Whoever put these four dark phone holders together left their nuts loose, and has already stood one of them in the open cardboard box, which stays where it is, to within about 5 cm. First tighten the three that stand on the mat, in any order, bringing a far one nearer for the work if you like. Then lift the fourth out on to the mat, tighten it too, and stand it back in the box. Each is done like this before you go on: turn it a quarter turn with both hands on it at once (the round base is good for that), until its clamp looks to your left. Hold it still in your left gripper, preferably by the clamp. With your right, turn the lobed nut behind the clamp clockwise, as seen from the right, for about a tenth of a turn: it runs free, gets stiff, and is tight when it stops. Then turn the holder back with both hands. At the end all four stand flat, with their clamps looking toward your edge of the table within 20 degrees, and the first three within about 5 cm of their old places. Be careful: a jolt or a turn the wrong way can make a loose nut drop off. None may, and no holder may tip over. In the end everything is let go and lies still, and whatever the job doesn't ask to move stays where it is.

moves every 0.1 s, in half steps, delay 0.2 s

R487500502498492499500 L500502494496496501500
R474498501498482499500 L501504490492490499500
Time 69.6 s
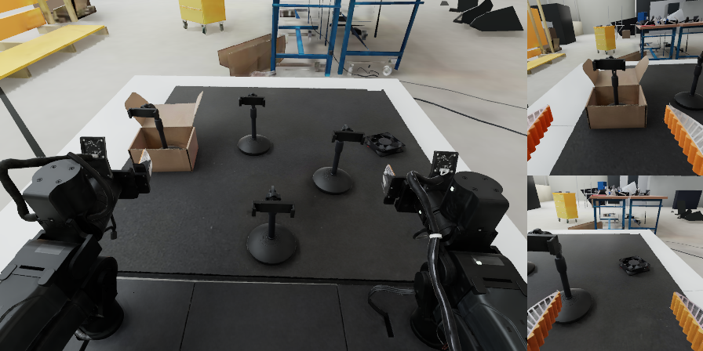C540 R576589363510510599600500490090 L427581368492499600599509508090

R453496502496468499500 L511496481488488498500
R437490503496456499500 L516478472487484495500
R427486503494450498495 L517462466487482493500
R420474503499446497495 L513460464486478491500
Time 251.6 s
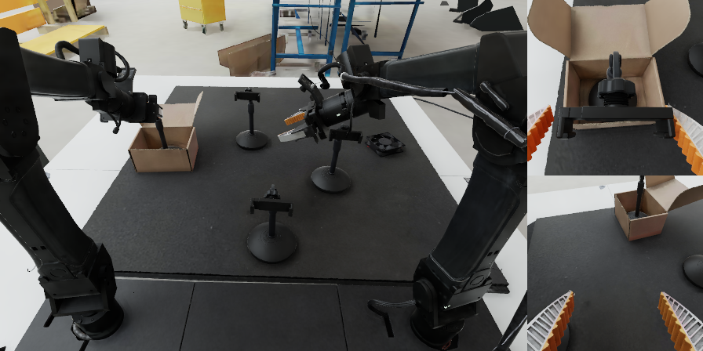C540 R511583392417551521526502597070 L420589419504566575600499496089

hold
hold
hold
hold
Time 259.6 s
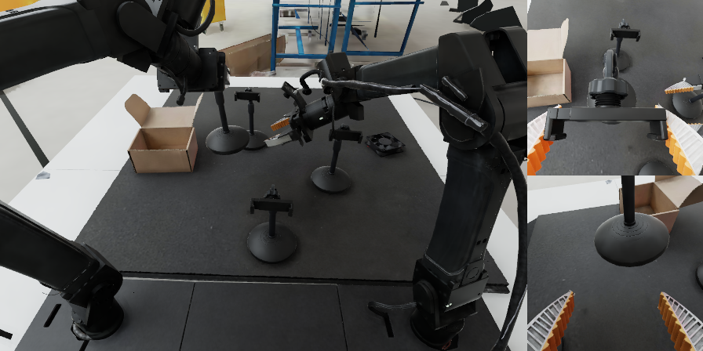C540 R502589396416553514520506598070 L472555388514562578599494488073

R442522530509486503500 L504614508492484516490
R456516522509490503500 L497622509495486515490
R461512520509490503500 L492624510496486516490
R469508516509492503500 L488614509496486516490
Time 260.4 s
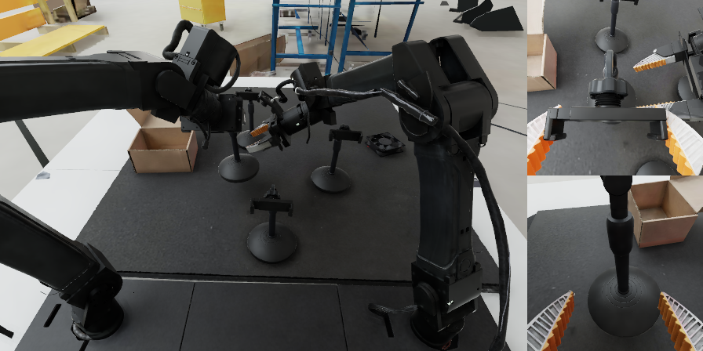C540 R491596400415553507511505599070 L477576387513564576599493489073

R486504510506496502500 L478572503496488518490
R488502509506496502500 L477570500495488520490
R492502506 L475570499493488519490
R494498504 L473572497493488521490
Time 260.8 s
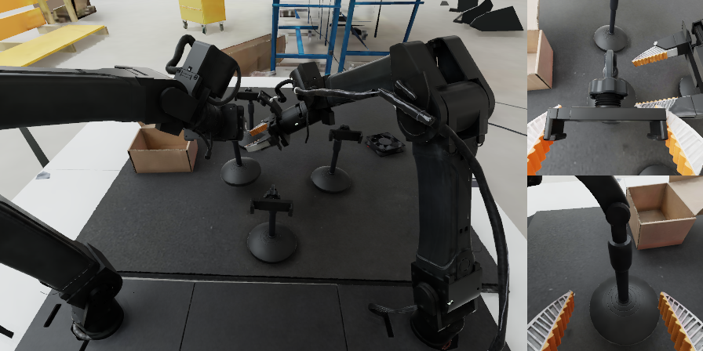C540 R490596401415552507511504599070 L477580387514563577599493489073

R497496503 L473572497493488521490
L472574496493488521490
L472568496493488521490
L472562496493488521490
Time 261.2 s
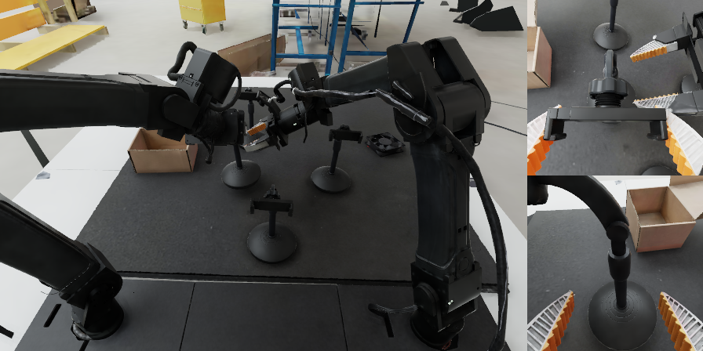C540 R489596402414551507509502600070 L477582387514563576599493489073

L473556497493488521490
L473554497493488521490
L472556496493488521490
L472554496493488521490
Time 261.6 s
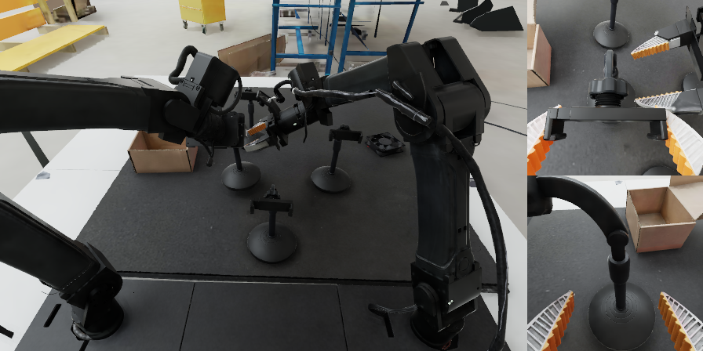C540 R489596402414551507509502600070 L477584387513563576599493489073

L472548494493488519490
L479530494495490513490
L484512496499494508490
L487508495498496506490
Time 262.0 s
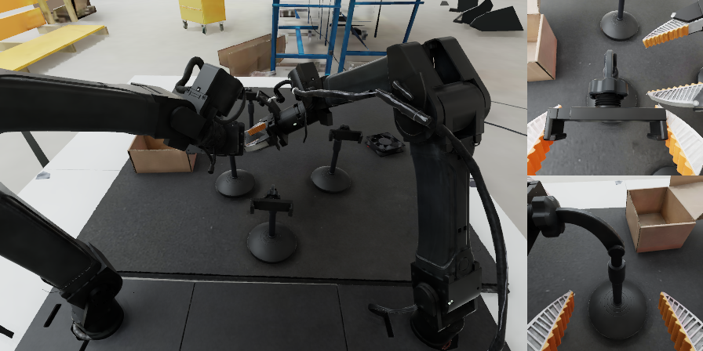C540 R489596402414551507509502600070 L476589387507566575600498492073

L491508497498498506490
L493506495
L495506496
L498506495
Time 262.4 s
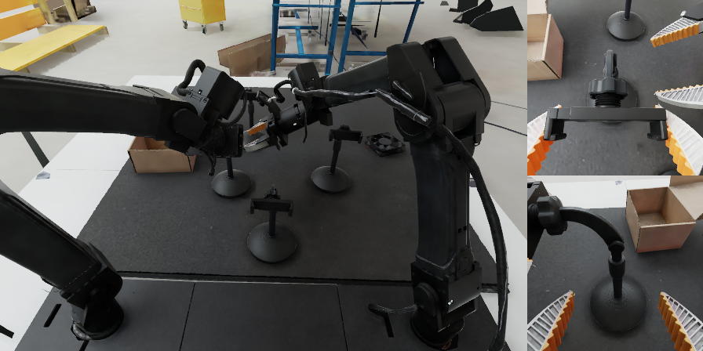C540 R489596402414551507509502600070 L474590387504565576600500494073

L499504496
L498504495
L498504495
L499504497
L499504497
L499504497
L499504497
L499504497
L499504497
L499504497
L499504497
L499504497
R491508497498492499500 L499504497
R481516493496484499500 L499504497
R460530494496470499493 L499504497
R446544489494460498493 L499502497
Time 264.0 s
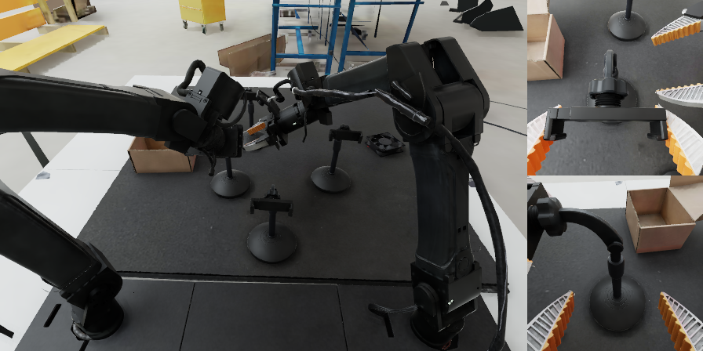C540 R489596402414551507508501600070 L474590387504565576600501494073

R440550485494458498489 L499502497
R444550478492460497492 L499502497
R458540474492468499491 L499502497
R468530476492476499495 L499502497
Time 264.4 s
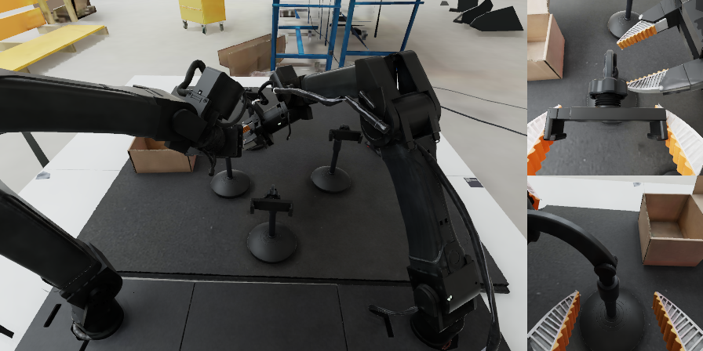C540 R478601405414551493491499600059 L474590387504565576600501494073

R488520479492486499467 L499502497
R497512484492492499469
R505510485492496499472 L499502497
R507508492494498498487
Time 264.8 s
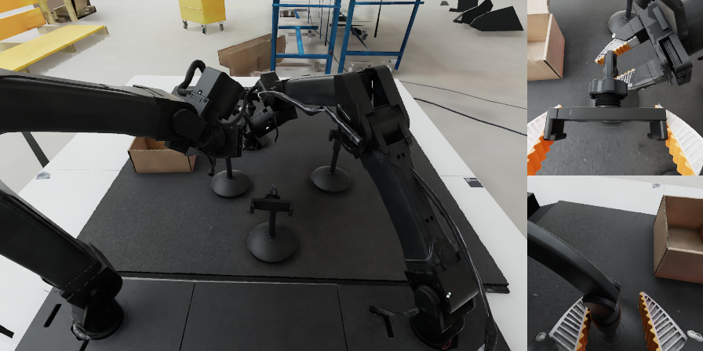C540 R472605404416551483479499598030 L474590387504565576600501494073

R507498498496500499493 L499492497497500501490
R509488499494500498494 L499484496
R508476503496502499494 L501472496
R508464507500504500494 L503464499500504500490
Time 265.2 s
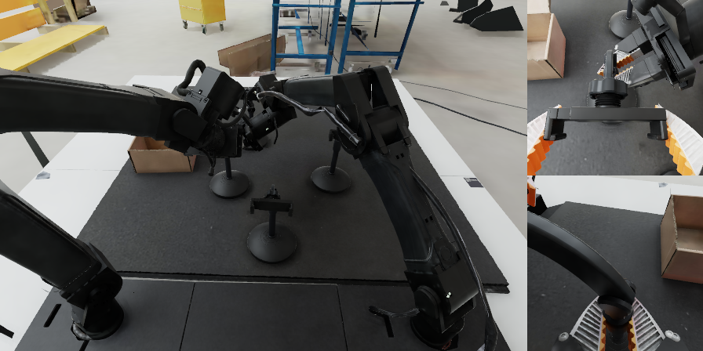C540 R472605402416551480477501597016 L474590387503566575600501495073

R504464512502508501504 L506464502503510499490
R505466517502514501500 L508466503503516497490
R506466524504526501500 L505470504504528495490
R507464528506534502500 L506470502504538495490
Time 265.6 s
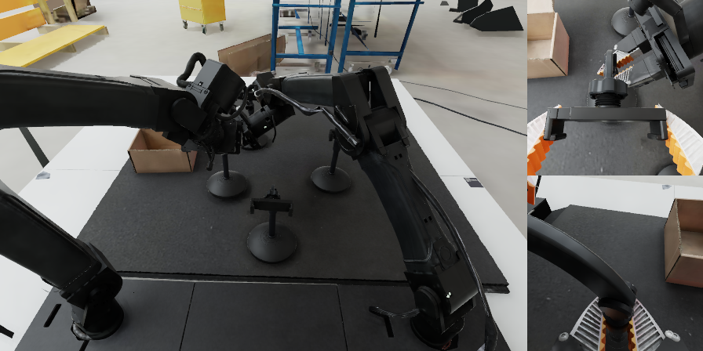C540 R471603401416550478476503597016 L473588386502568573600503495073

R509462529508546501500 L506470502506548494490
R508460537512552502500 L503470503511556493490
R509462541513558500500 L502472507512562491490
R511458546515562501500 L500472513513564492490
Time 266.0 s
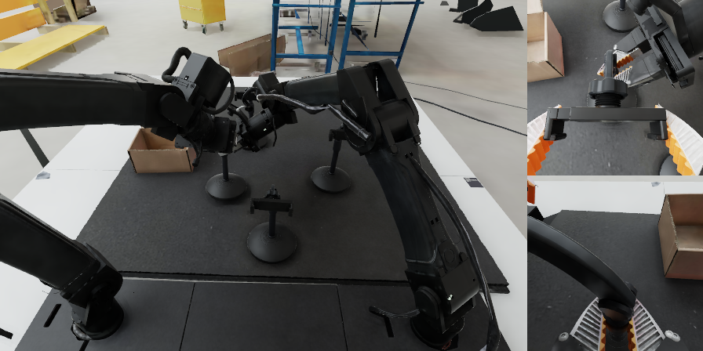C540 R471603400415550486488507599016 L471587386511571569598502482073

R514458550516566502500 L501470515516566491490
R517458548516568502500 L503472516518568492490
R519460547516568502500 L503472516519568490490
R523460549516570502500 L502474518519568490490
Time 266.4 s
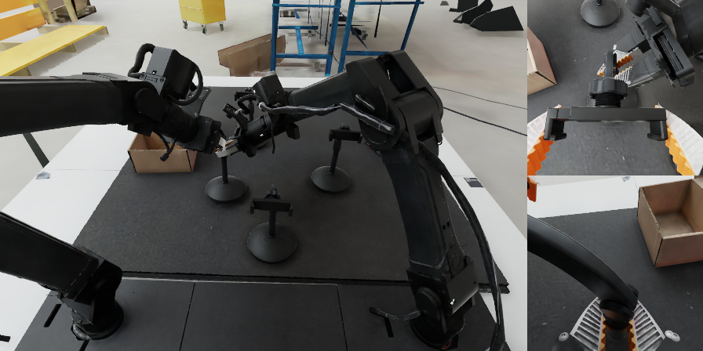C540 R471604400415553505512509599016 L467587386529573562591500458073

R526462547516570502500 L504474518517568489490
R528462546516570502500 L505472523516568491490
R531462543516570502500 L506472524514568490490
R536464543517572500500 L505472521514568490490
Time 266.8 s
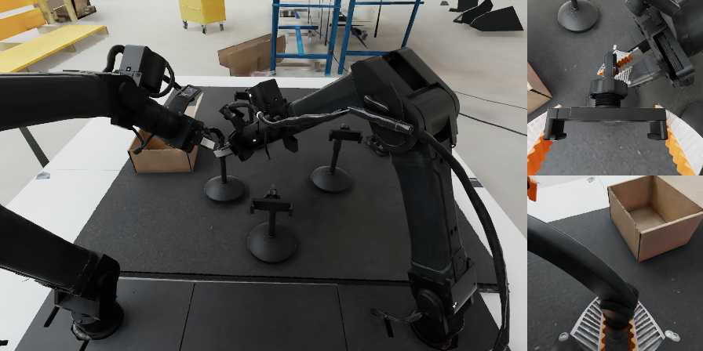C540 R470604401420554527537508593016 L463588389545572553577498437073

R537464539518572498500 L504472518513566488490
R538466535518572498500 L505472517513566488490
R540466531517572495500 L505472515511564487490
R542466530517570495500 L507472515510564484490
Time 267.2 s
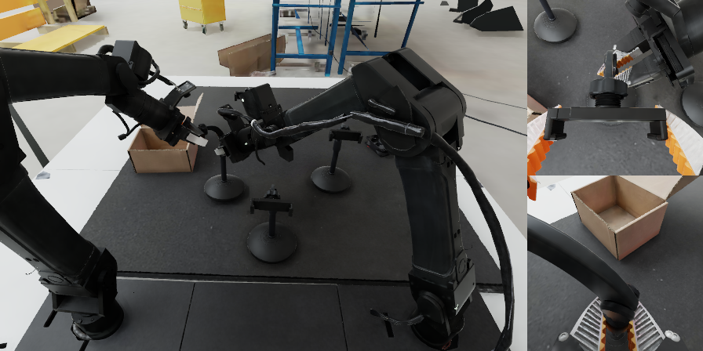C540 R471604402431556547560508579016 L460588393558572538557497418073

R544468526517570493500 L508472513508562484490
R545468522517568493500 L509472512507562481490
R542470519516566491500 L507472511505558480490
R539470516514562490500 L506472513505554480490
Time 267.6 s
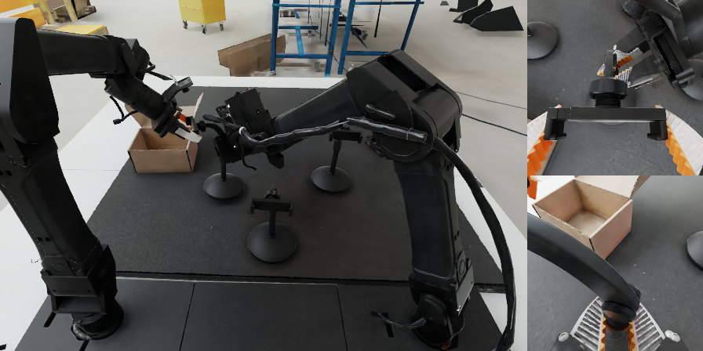C540 R472604404448556565581507559016 L459587398566572520532497405073

R533474514512556490500 L504474512505548480490
R528480512512550490500 L502482513502540482490
R520486509510540491500 L502488513502530484490
R519488507510530491500 L502490511501522485490
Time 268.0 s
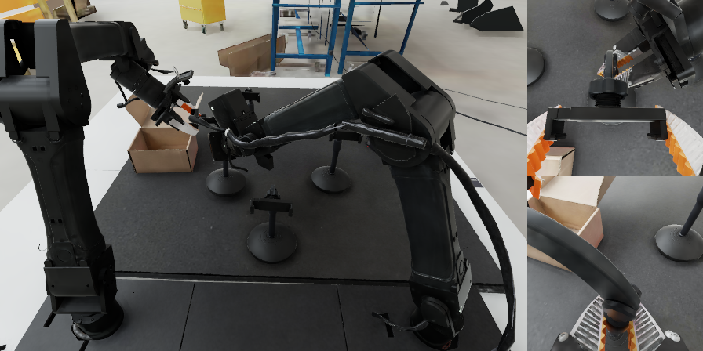C540 R474601405467555577593504537016 L460585402571570502505498400073

R515492505509520493500 L503496510501512485490
R513498505509514493500 L504502508503504486490
R513506505509510493500 L504510508501500485490
R513510505509510493500 L504514508501500485490
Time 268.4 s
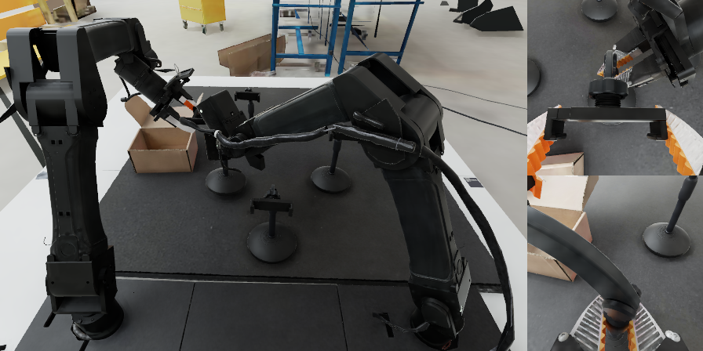C540 R474601406476554581596503526016 L459585404571570494494498400073

R515512505509508493500 L504518508501500485490
R515516505509508493500 L506520506501498485490
R517518506509508493500 L506522506501498485490
R517514506509508493500 L508518507501498485490
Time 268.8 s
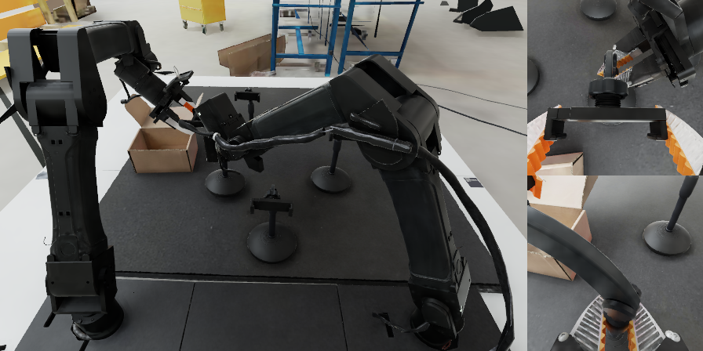C540 R473603405477554581597503526016 L459587404571570494493498400073

R517508506509508493500 L508510507500500487490
R519510507509508493500 L509512505500498487490
R519510507509508493500 L507512505500498487490
R519510507509508493500 L506512506500498487490
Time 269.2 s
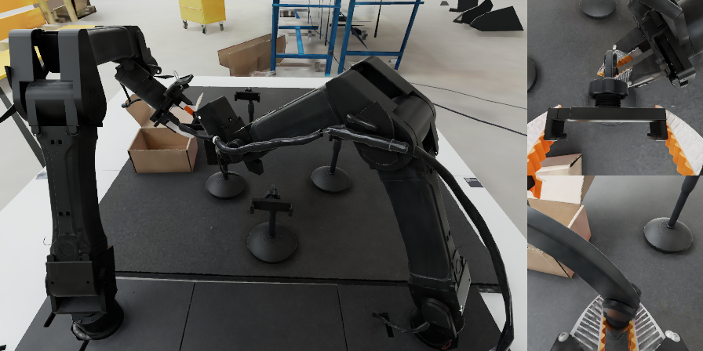C540 R473604405477555581597503526016 L459588404572569494493498400073

R520510505508508494500 L506510506500498489490
R520510505508508494500 L506510506500498489490
R520508505506508494500 L506510506500498489490
R518508504505508493500 L506510506500496489490
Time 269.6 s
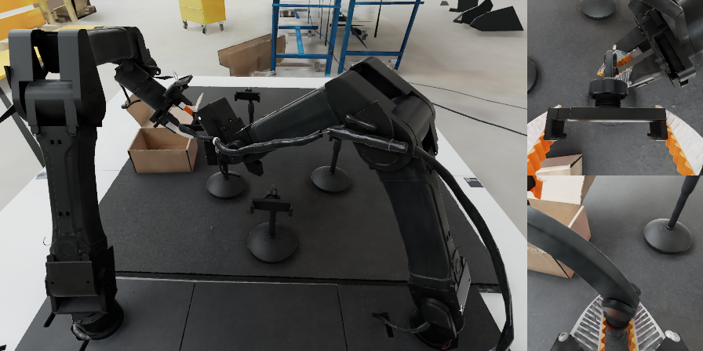C540 R473604405477553581597502526016 L459589404572569494493499400073

R516508504502508494500 L504508506499496491490
R514508503502506494500 L505506504496496492490
R512506502499504496500 L503504503498496495490
R510506501499504497514 L503504503498496495490
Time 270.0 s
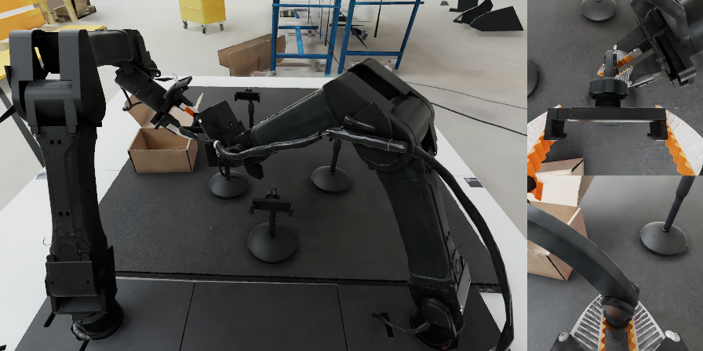C540 R474605406479552583597500525016 L459589404574567494492500400073

R510506501 L503504503498496495490
R506506500
R501500498497500501490
R498498499497498501490
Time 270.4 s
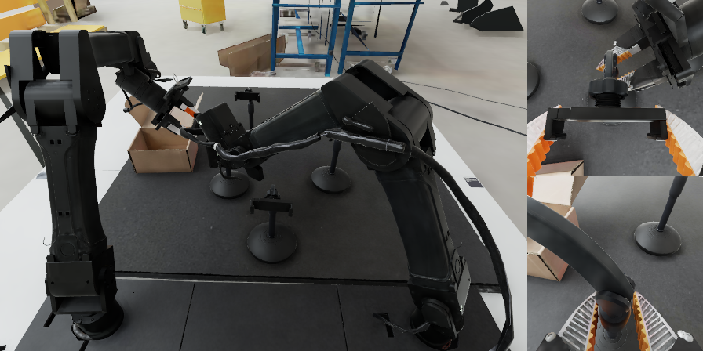C540 R476606406482551584598498522028 L459590404575566495493500400073

R496498499497498501494
hold
R496498499
R496498499
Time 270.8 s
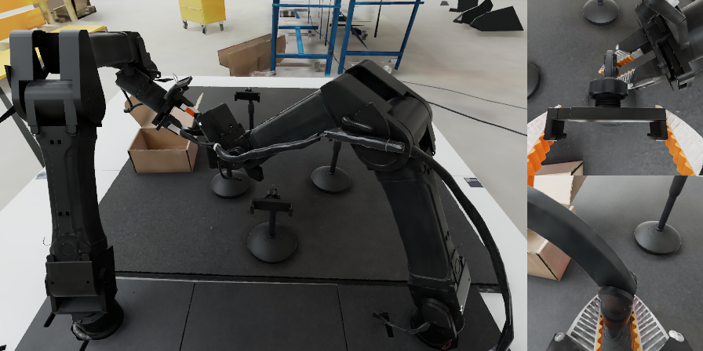C540 R476606406482551584598498522020 L460590405575566495494500400073

R494498498497496501534
R492496497499496502534
R490488499501488503519
R484482498503480503500
R485474495504466501500
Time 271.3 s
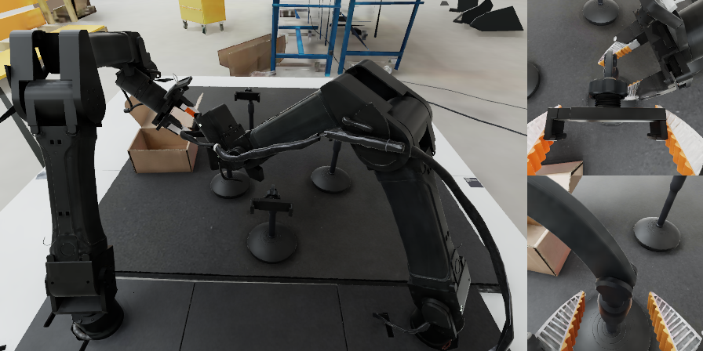C540 R476607405483553583597496523053 L460590405575566495494500400073

R489464494506456500500
R489444494509446503500
R483420494514442509500
R477408494517438511500
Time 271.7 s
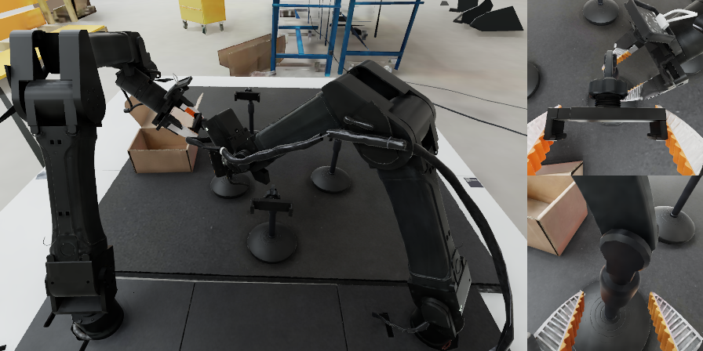C540 R477612403475559577593492536053 L460590405575566495494500400073

R474412489517436511500
R475418487518434509505
R478424484518434509505
R478422484518434509500
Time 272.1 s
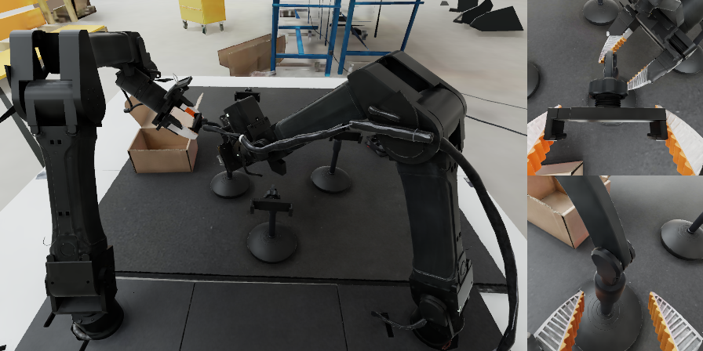C540 R478607403458560568581492558054 L460590405575566495494500400073

R477420481519432511500
R475418480519432511500
R471414479519432511500
R466402483521432512500
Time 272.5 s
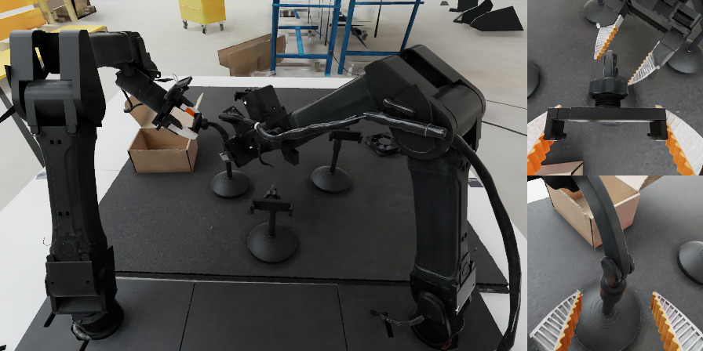C540 R478604402441559555563491577058 L460590405575566495494500400073

R462392487522432514500
R464398487522434516500
R467416484519434513500
R471434485515438512500
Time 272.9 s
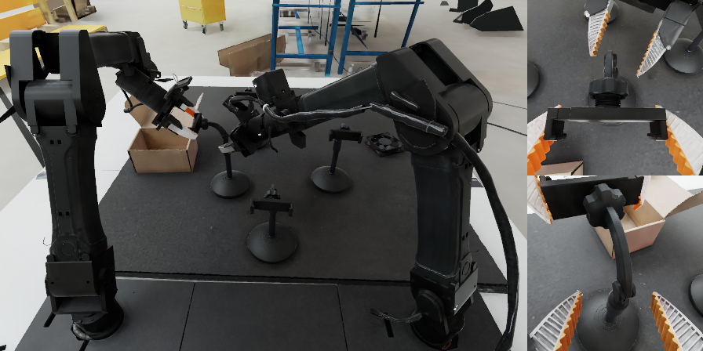C540 R476595402426555539540488591058 L460590405575566495494500400073

R473450486512442508500
R479464488508454507500
R483468489507464509500
R487476489506474508500
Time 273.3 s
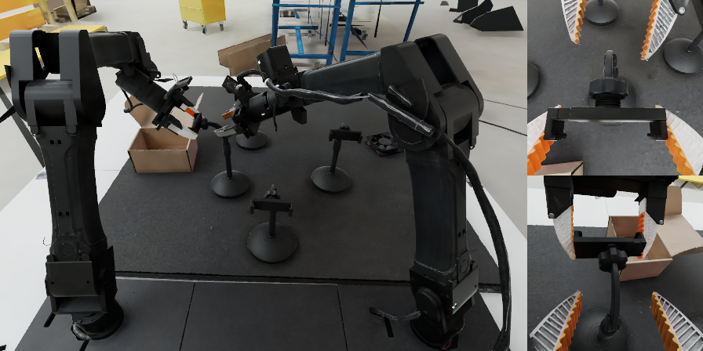C540 R473585404416550524517483597058 L460590405575566495494500400073

R489480490504482508500
R490482492504486508500
R491482495506488508500
R490480499506490508500
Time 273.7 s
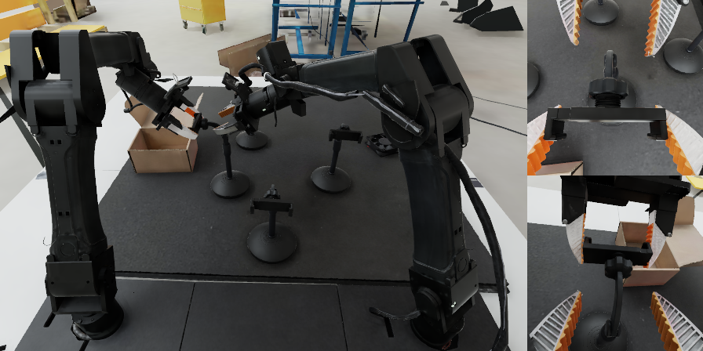C540 R472584403415549516509483598058 L460590405575566495494500400073

R490480499506490508500
R491482501504492508500
R496488501504496506500
R497492501
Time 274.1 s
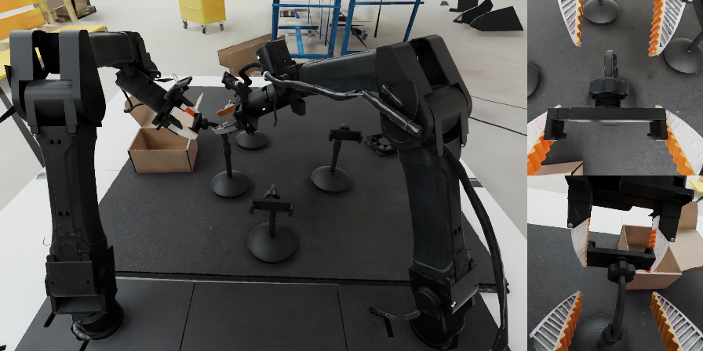C540 R471583402413548514506482598058 L460590405575565495494500400073

R499496502
R499496502
hold
hold
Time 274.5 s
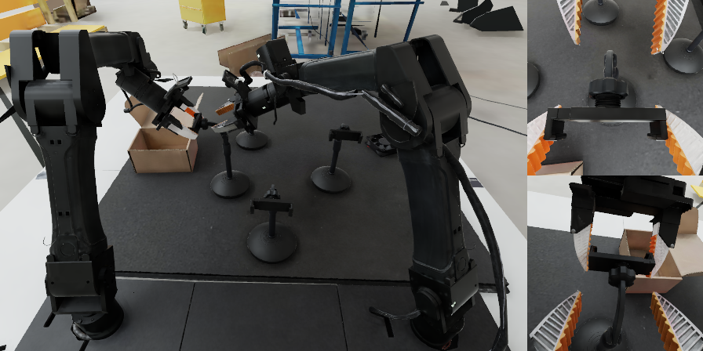C540 R471582402412546513505482598058 L460590405575565495494500400073

hold
hold
R501504498
R501504498
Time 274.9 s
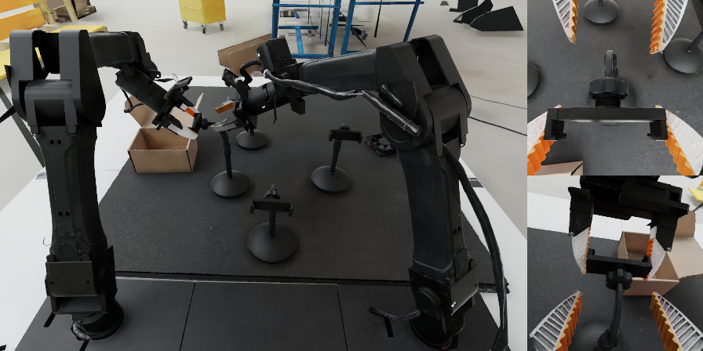C540 R471581403412545513505481598058 L460590405575565495494500400073

R503506497
R501504496
R501502498
hold
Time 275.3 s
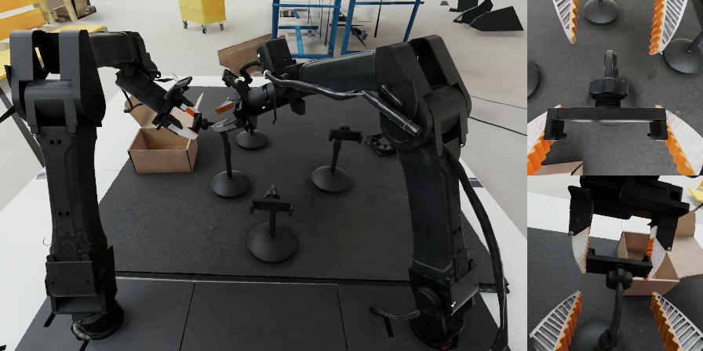C540 R471582403412545513505481598058 L460590405575565495494500400073

R500496500
R500496500
R490502505 L500500500
R478508507 L500498500
R470512513
R464516517
R462516516
R465512515
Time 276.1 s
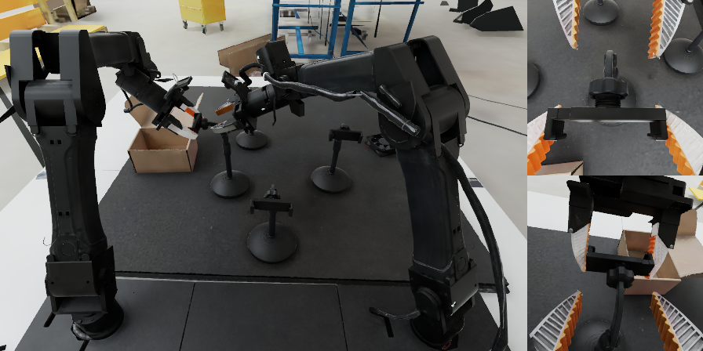C540 R470583403412546513505481598058 L460590405575565495494500400073

R469506516
R471504517
R478504515502504501474
R481504512500504500474
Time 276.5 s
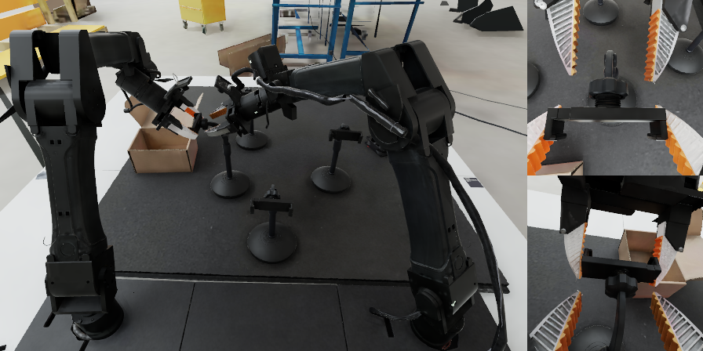C540 R466586404412546513504481598058 L460590405575565495494500400073

R485502512500504500486
R485502512
R486502510
R486502510
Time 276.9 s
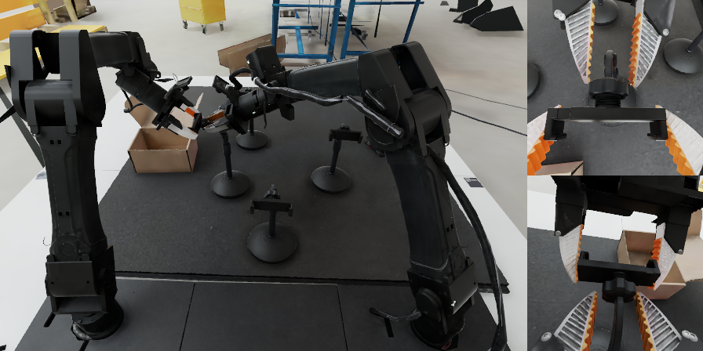C540 R465586404412546513505481598033 L460590405575565495494500400073

R489502507500502500493
R494500504500502500493
R497498503
R501498504
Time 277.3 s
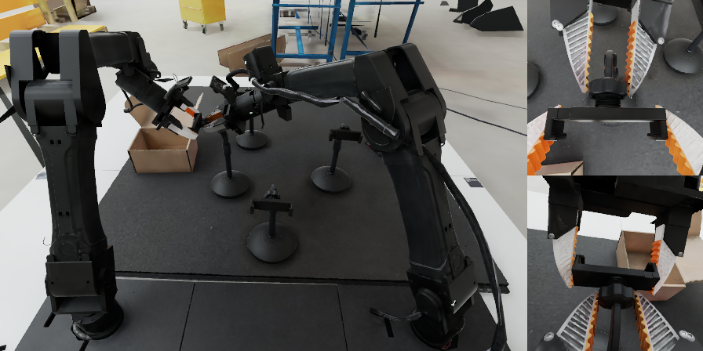C540 R464586405412546514506482598029 L460590405575565495494500400073

R501498504
R501498504
R501498504502500501487
R501498504502500501487
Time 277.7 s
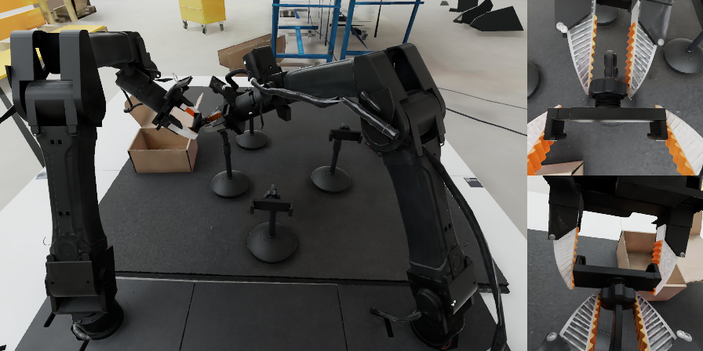C540 R464586405412546514506482598027 L460590405575565495494500400073

R501498503502500501488
R501498503502500501488
R501498503502500501488
R501498503494500500490
R501498503485500501490
R502498501471500503490
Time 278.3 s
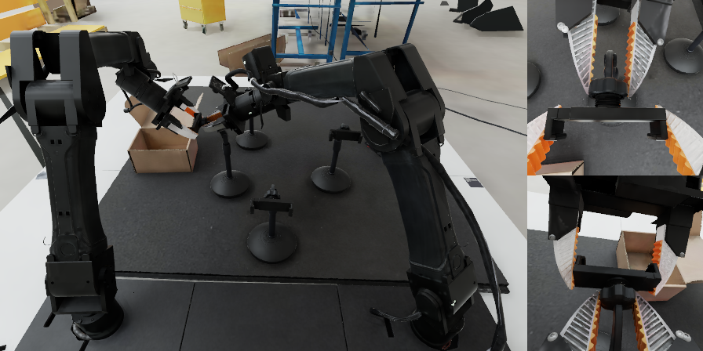C540 R463586405412546514506482598026 L459590405575565495494500400073

R501498496458500504490 L501500496
R503500492450500503490 L506498496
R505500491446498504490 L506498494
R505498491445500506490 L506498494
